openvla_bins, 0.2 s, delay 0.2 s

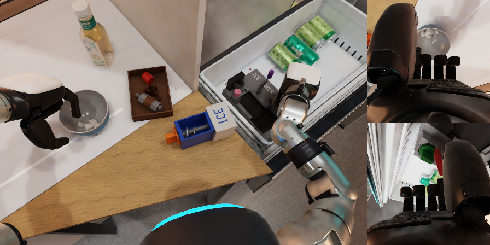R 292 -94 753, -24 -4 97, 43 -90 7, 44, tips -65 70 188, -70 132 193, -56 85 122, -74 95 117, -93 101 109. L -244 7 538, 34 46 82, -24 89 -39, 46, tips -25 -62 198, -26 -130 205, -29 -83 134, -49 -88 131, -70 -93 128. Camera 630, 0 -41 -91

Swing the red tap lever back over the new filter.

138 128 128 128 128 128 134 128 128 128 128 128 128 128 128 128 128 128 128 128 128 128 128 128 128 128 128 128 139 128 128 128 128 128 128 128 128 128 128 128 128 128 128 128
